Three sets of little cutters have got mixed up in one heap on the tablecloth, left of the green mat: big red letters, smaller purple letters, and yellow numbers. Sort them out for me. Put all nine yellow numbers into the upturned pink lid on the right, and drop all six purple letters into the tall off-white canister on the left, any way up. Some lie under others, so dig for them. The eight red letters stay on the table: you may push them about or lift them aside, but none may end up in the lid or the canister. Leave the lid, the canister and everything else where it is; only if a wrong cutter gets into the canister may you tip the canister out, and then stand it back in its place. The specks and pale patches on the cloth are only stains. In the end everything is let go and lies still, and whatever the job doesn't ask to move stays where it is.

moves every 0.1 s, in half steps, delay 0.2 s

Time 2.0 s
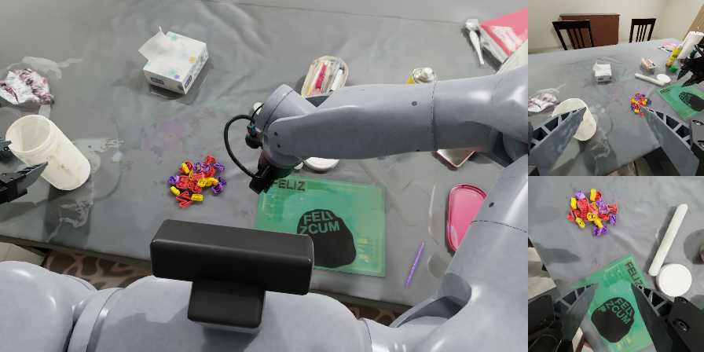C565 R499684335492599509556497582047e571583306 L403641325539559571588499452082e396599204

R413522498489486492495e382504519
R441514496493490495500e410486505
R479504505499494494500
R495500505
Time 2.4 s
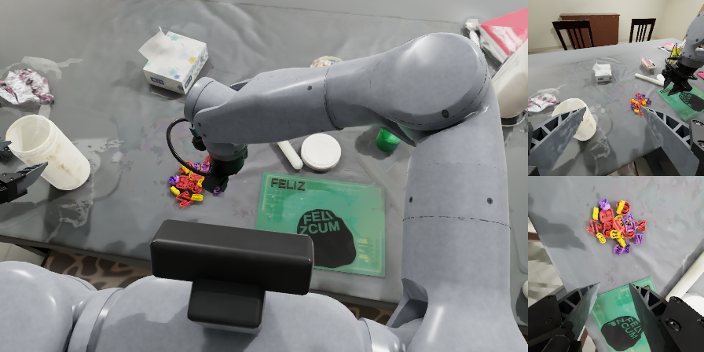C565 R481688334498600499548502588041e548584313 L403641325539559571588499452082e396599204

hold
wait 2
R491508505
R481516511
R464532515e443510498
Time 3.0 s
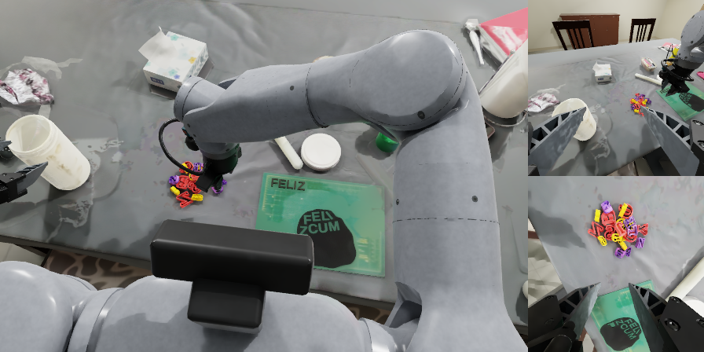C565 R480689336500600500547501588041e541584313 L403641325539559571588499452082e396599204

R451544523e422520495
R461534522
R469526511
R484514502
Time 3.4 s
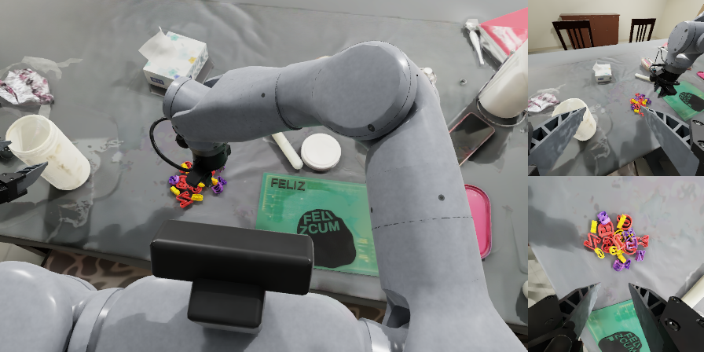C565 R472695340500600500547501588041e533587312 L403641325539559571588499452082e396599204

R494506499e488496498
Re492490497
hold
hold
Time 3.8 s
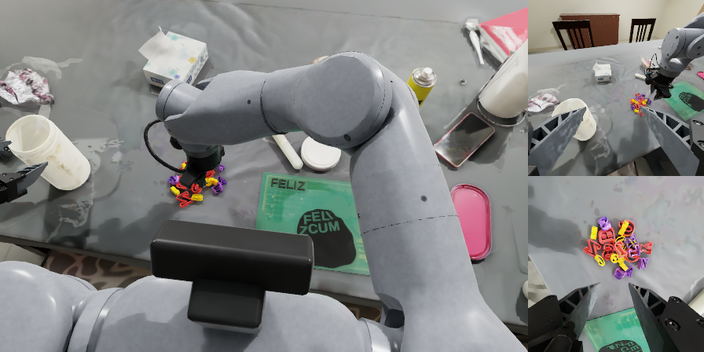C565 R470697341500600499547501588041e529589312 L403641325539559571588499452082e396599204

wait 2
R499512506502476500495
R498524512502454500495
R496536513498440500495
R495538519500428500495
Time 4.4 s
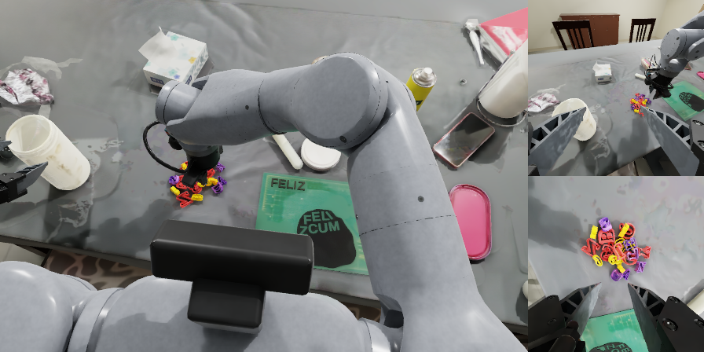C565 R470699342500600500531500595036e526590311 L403641325539559571588499452082e396599204

R499536518500434498495
R498532514499444496495
R499518508502470498495
R500506498502494498495e507514503
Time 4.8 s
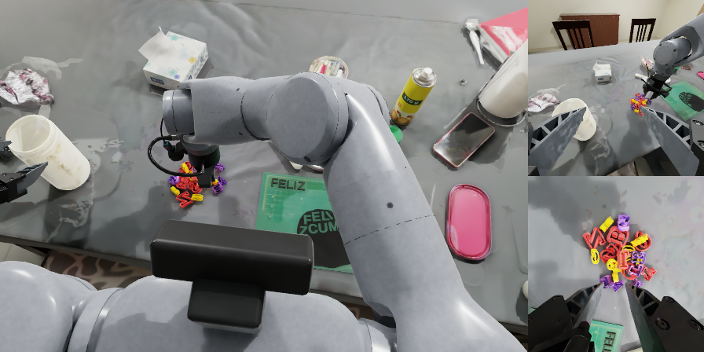C565 R469706346499600499482500598030e520593310 L403641325539559571588499452082e396599204

Re513510504
R499502496
R504502499
hold
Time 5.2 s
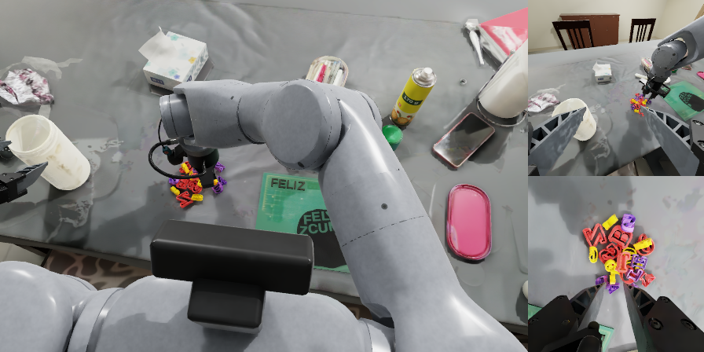C565 R469707346500600500479500598025e519595310 L403641325539559571588499452082e396599204

hold
hold
R502504498500500500495
R503510495498500500495
R501514496498500500495
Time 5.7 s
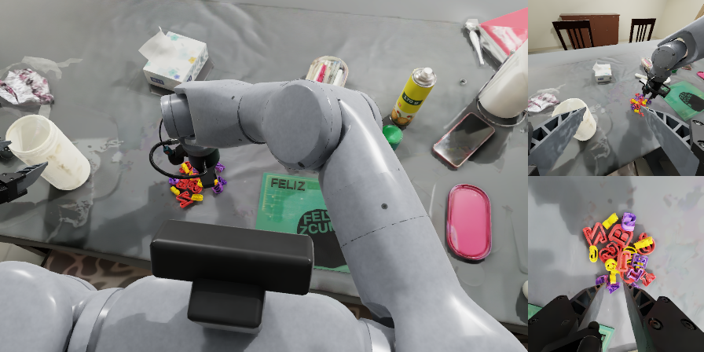C565 R469707346500600500480500598023e520596310 L403641325539559571588499452082e396599204

R502514500e517524506
R500514500e519528505
R497516494
R500514498
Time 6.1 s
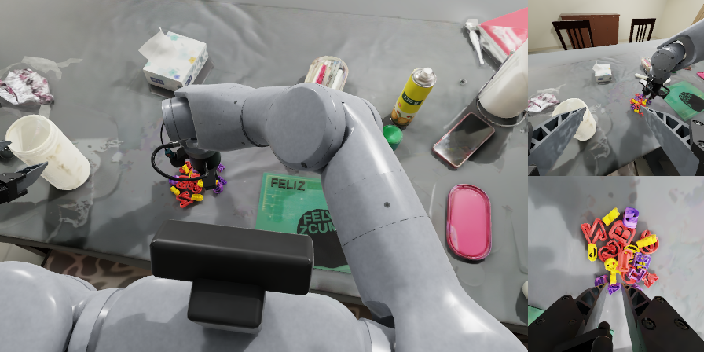C565 R469709346500600500479500598019e521599310 L403641325539559571588499452082e396599204

R500510500
R500506500500500500495
R500504498500500500495e512516502
R498502500500498500495e512514502
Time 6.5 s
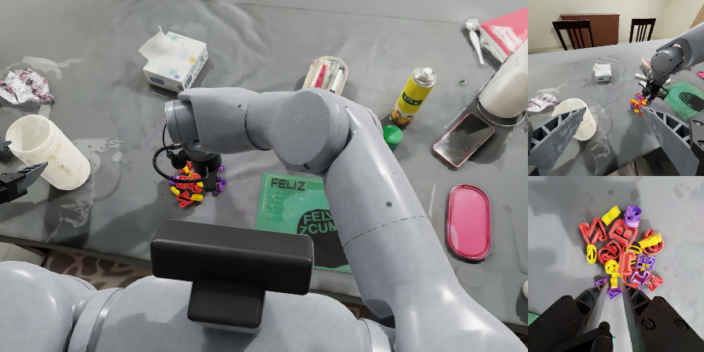C565 R469711346500600499480501598016e522602310 L403641325539559571588499452082e396599204

R497502496498502502495
R500500500500500502495
R500500498500500500495
R502500502500500500495
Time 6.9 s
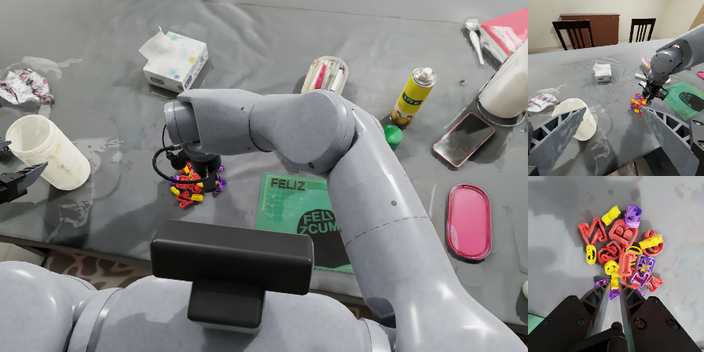C565 R469712345499600499479500598009e523603311 L403641325539559571588499452082e396599204

R500500502500500500495
R500500500500500500495
R500500500500500500495
R498500500500500500508
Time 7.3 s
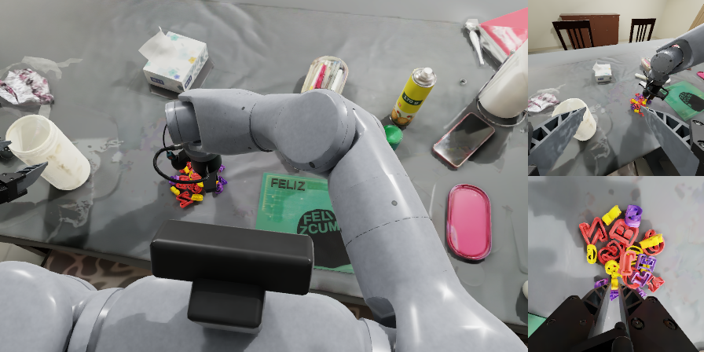C565 R469712346500600500479500598009e523603311 L403641325539559571588499452082e396599204

hold
R500486500
R500474498
R500450502
R503432504
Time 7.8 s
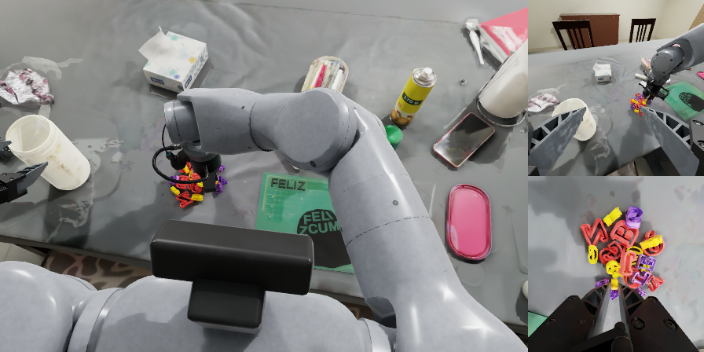C565 R469709345500600499479500598009e525601311 L403641325539559571588499452082e396599204

R517442504502522500500e544470512
R533462501502542500500e563490513
R540486494498556502500
R544498494498566502500
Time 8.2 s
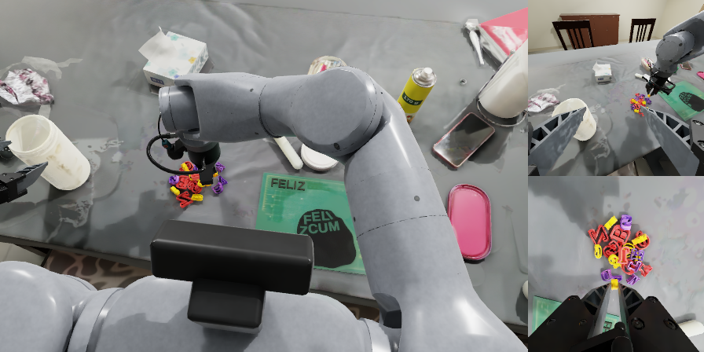C565 R472699345501600501495499600009e531596313 L403641325539559571588499452082e396599204

R539502490496558503500
R538500495500548500500
R523498503502524498500
R510500501e500488500
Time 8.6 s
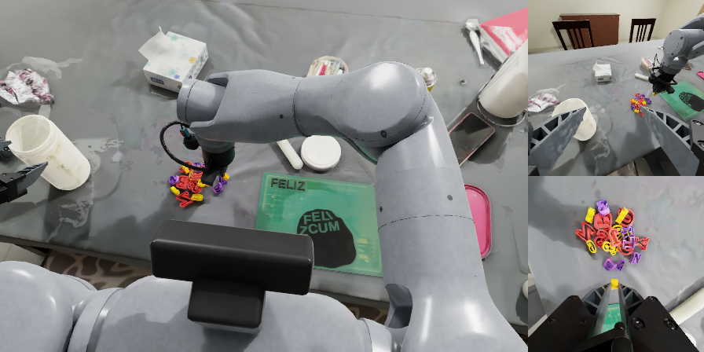C565 R479699344499600500537500593009e540596314 L403641325539559571588499452082e396599204

R503498504
hold
hold
hold
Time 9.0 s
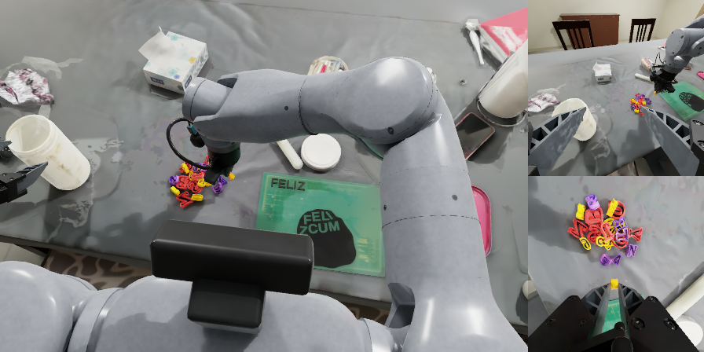C565 R481698344500600500539500592009e542594314 L403641325539559571588499452082e395599204

hold
R512500500500504500500 L511512505497506505495
R528500500500506500500 L520524511495514511495
R566498498500512500500 L548552523489532524495
R595498498500518500500e560450493 L568574535485544533495
R621498499500522500500e569438486 L587588542479554537495
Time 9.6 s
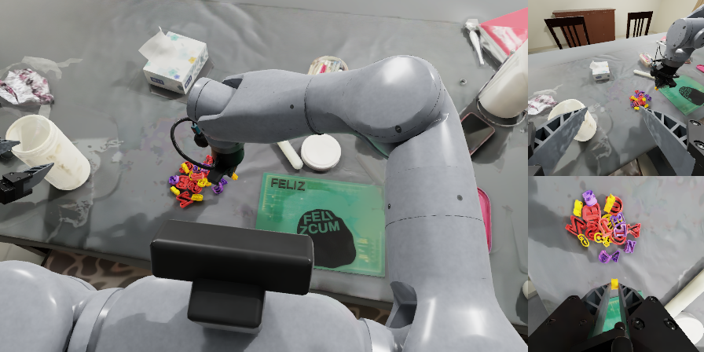C565 R486698343500600500543500590009e547592313 L406646327540565564582506443077e390598212

R636492503502522498500 L593596543478558542495
R639492500502524498500 L595596545478560544495
R637494496500526500500 L593598545478560544495
R635494495500526502500e575462463 L596596547480560541495
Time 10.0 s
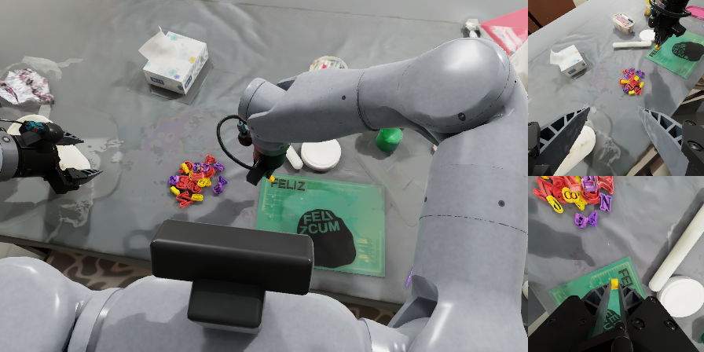C565 R511698343500600500556500583009e561583310 L423666336536586536550515415070e379595241

R635496497500526500500e569462460 L598596546480558541495
R637492496500526498500 L596596547478558542495
R635494495500526500500 L597598545478558542495
R635496495500526500500 L591590543484544531495
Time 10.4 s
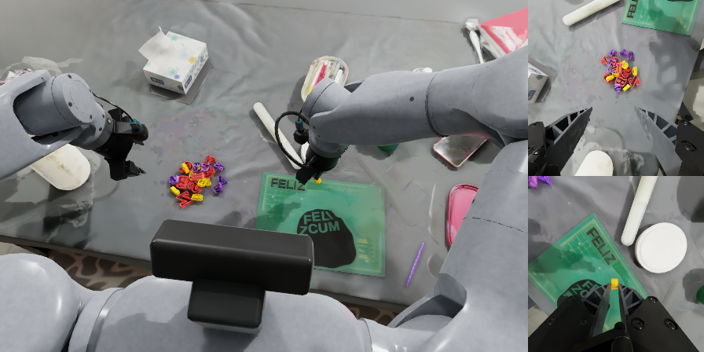C565 R538697342500600500570500572009e577578302 L441686346516598510505510401063e383601281

R633496495500526502500 L585580542489530522495
R633496497500526502500 L557558530494514511495
R633496497502528500500e544492455 L539538517498504502495
R633496495502528500500e536494458 L513518508500500500495
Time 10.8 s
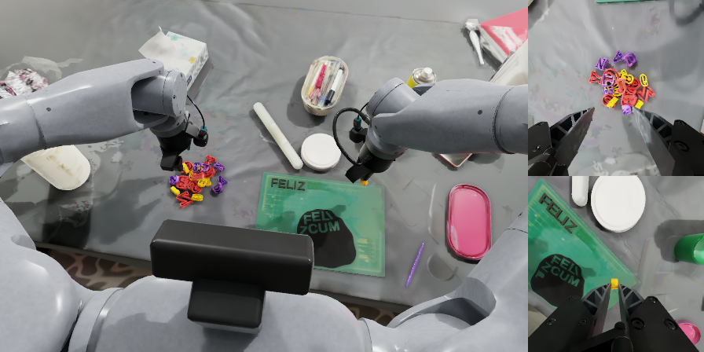C565 R565697340499600499581501559009e590576293 L457702354500600500481500402055e400607307

R635494495500526500500 L506506499498500500495
R635496497500526500500 L502500500500500500495
R633500497502526500500 L502500500500500500495
R633508495502526500500 L502500500500500500495
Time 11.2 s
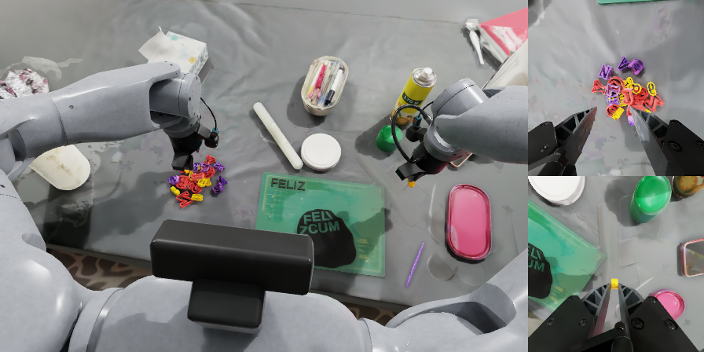C565 R592696339499600500590501544009e597577285 L458704355500600500481500402048e404609310

R632516491500526498500 L500500500500500500495
R622526490500524498500 L500500500500500500495
R608530490500520498500 L500500500500500500495
R577526489498514498500
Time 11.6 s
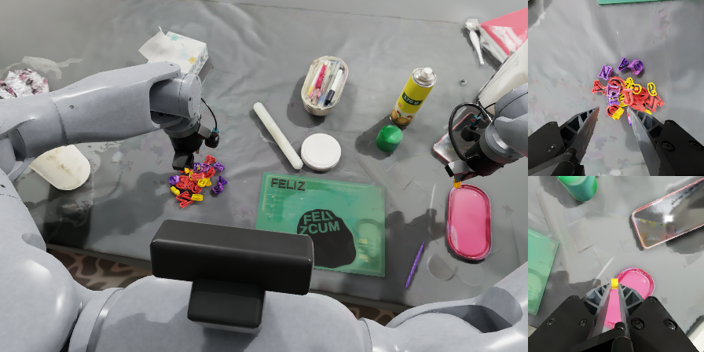C565 R617698339499600501596501528009e601582283 L458704355500600500481500402041e404609310

R549520489498508498500
R521512495
R506506499
hold
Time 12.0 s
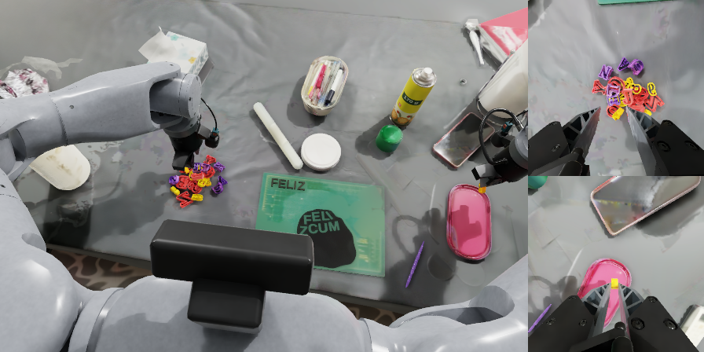C565 R629702338500600500598500521009e601587284 L458704355500600500481500402038e404609310

hold
hold
R498506498 L504504499500486500495
R500510498 L506506499500470500495
R502516498 L506506499500482500495
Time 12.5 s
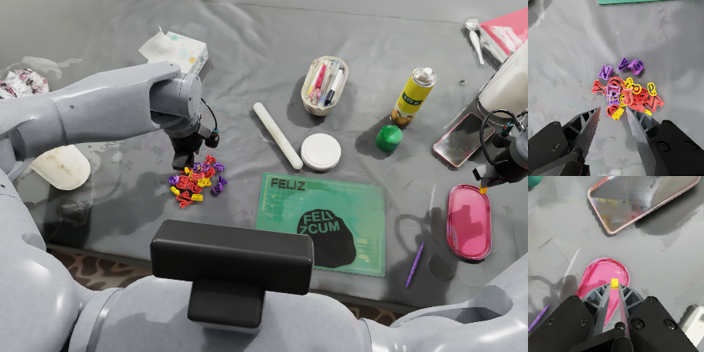C565 R628702338500600500598500521009e601589284 L458704355500600500486500401036e404609310

R502518498 L502502500500496500495
R499518496 L500506502
R500518498 L500510502
R502518498 L500514500
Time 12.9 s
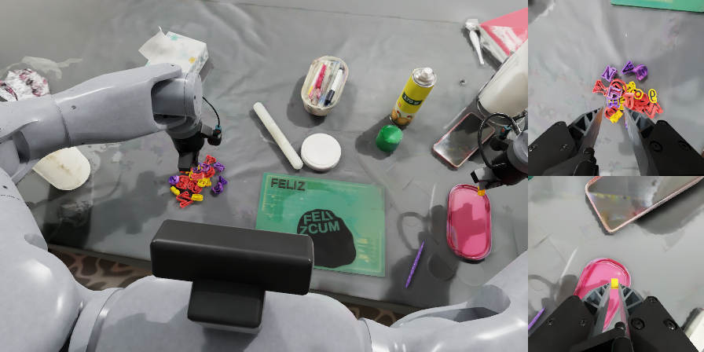C565 R629706337500600500598500521009e601591285 L459705355499600500494500400030e404611310

R502518498 L500516500
R502516498 L500518498
R502514498 L502518498
R500508498500502500514 L500518500
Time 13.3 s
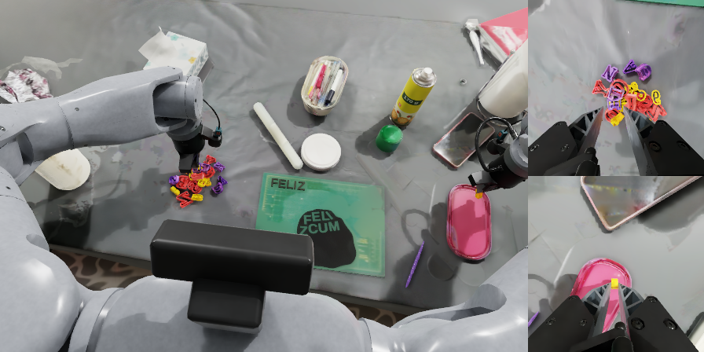C565 R629709337500600500598500521009e600593286 L459708355499600500494500400030e405612310

R500502498500502500508 L500518500
L500516498
L500514498
L500510498500500500495
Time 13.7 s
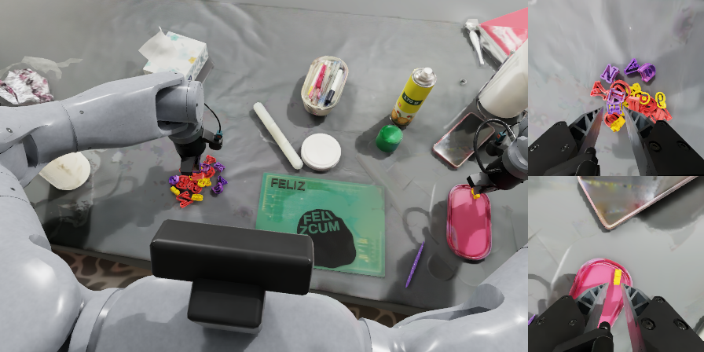C565 R629710337500600500598500521017e600594286 L459711355499600500494500400030e406614310

L500506498500500500495
L500502498498500500495
L500500500498500500495
L500500500500500500495
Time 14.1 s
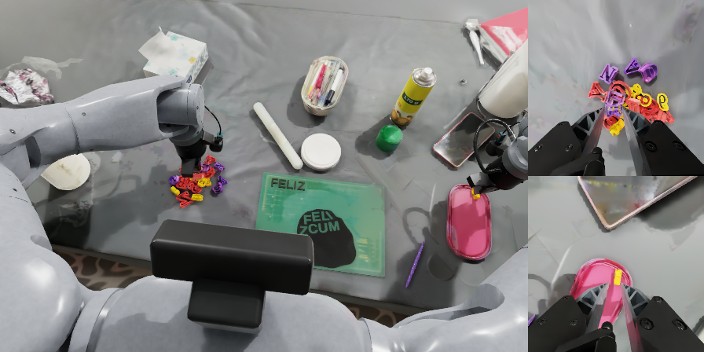C565 R629710337500600500598500520017e600594286 L459712355499600500494500400024e406614310

L500500500500500500495
L500500500500500500495
L500500500500500500508
hold
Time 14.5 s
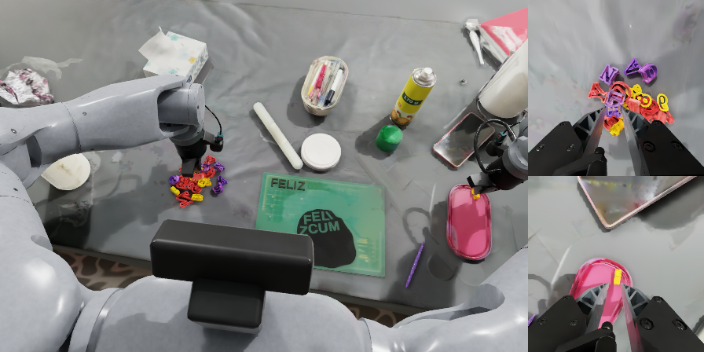C565 R629710337500600500598500520017e600594286 L459712355499600500494500400024e406614310

hold
R498486500500496500500 L500484500
R498474500500492500500 L500466500
R478454503500488502515 L492442503500496498500
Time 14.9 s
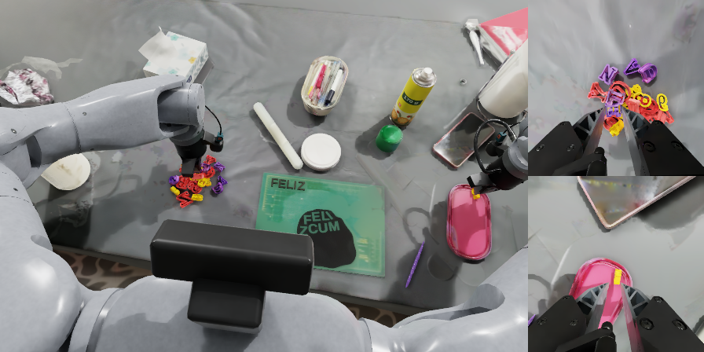C565 R629709337500600500598500521017e601592285 L459711355499600499494499400024e405613310

R460442504500482502515 L484428502500492498500
R435452509502478500508 L448434505502470500500
R419470512502478500500 L422446503502448500500
R430484506500484502500 L427466500502454502500
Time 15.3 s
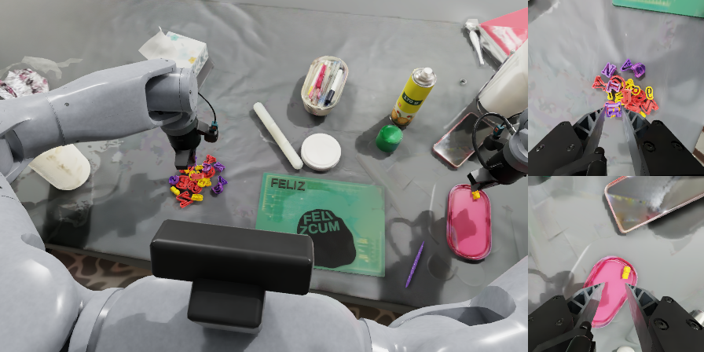C565 R622700337500600500595500533031e601585283 L455699355500600499505499400024e401608307

R456490506500490500500e501490494 L452478501502472500500
R480494503e503498493 L480490499500488498500
R492498503 L492496501
hold
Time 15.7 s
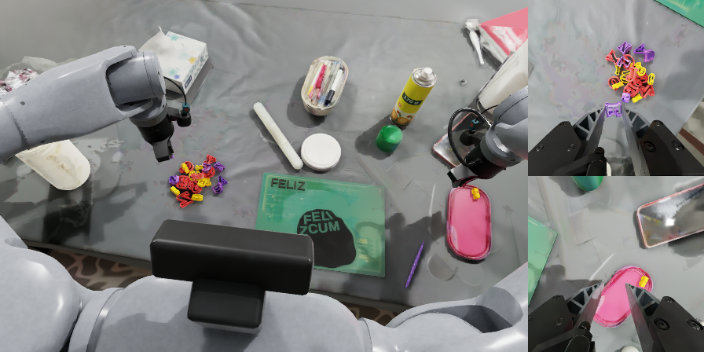C565 R611698338500600500592500540031e601580282 L444694355500600499528499404024e394606302

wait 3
R484502500500498500495 L490492499500496500500
R468502503502496502495 L482482499500494500500
R426500509502494502495 L458456500502488500500
R395500513502494502500 L439438501502482502500
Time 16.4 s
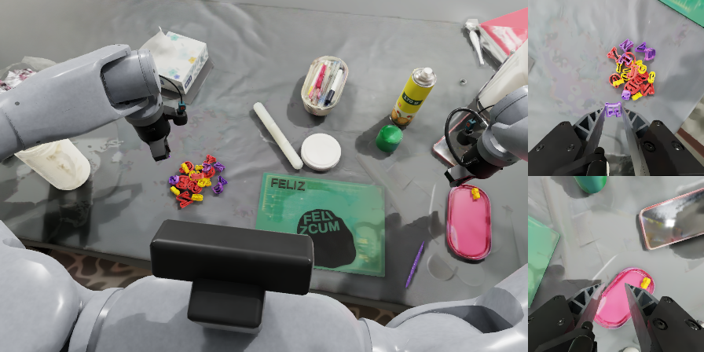C565 R609698338500600500591500541027e601580282 L442692354500600499530499405024e392604299

R367502515503490504500 L420422504502476502500
R361502514503490504500 L413412502502472502500
R356504511503490504500 L406406506502472502500
R358504510503488504500 L404402508505474503500
